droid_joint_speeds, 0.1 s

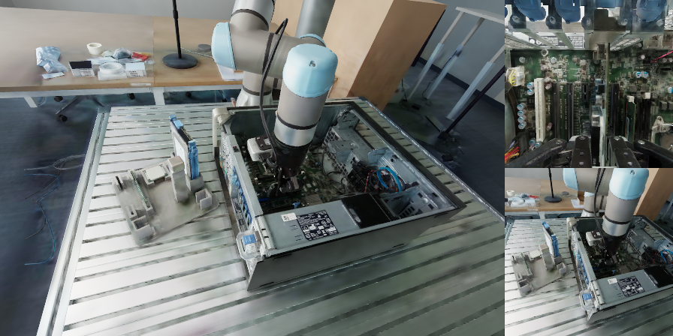R joints 61 -83 123 -128 -87 -118, 457 -82 78, -1 6 -100, -100 -1 1, 16. Camera 754 -300 504, -63 29 -72, 29 95 13

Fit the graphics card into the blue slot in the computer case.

[0.00, -0.01, -0.01, -0.01, 0.00, 0.00, 0.96]
